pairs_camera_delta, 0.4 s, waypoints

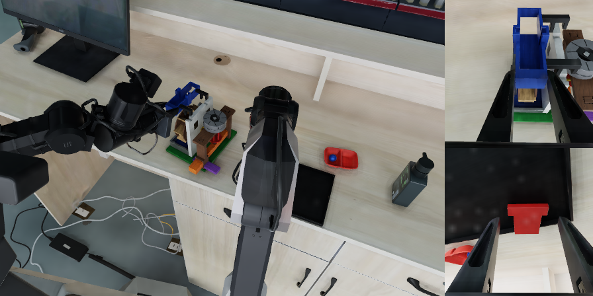R 129 38 834, 19 41 89, -73 -54 41, 52. L -119 -90 754, 48 -38 79, 85 42 -32, 29. Camera 704, 2 -63 -78

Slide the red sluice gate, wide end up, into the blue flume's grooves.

R: position x=+3 y=+9 z=+16 rotation rx=-0.2 ry=+0.1 rz=+0.0 | L: position x=+0 y=+0 z=+0 rotation rx=+0.0 ry=+0.0 rz=+0.0 grip=-12
